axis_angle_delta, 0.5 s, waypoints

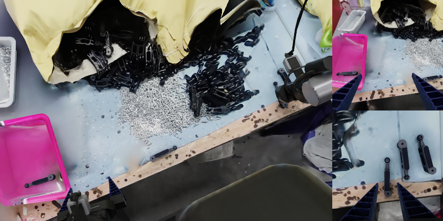R 262 -446 57, 25 -4 -97, -13 -99 0, 40. L 244 223 222, 81 -11 -57, -14 -99 -1, 103. Camera 185 28 1095, 18 -8 -98, -42 -91 0

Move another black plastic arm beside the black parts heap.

right position: 0.2 0.0 -0.6; rotation: 0.44 -0.36 -0.82 0.5; gripper: 4.0
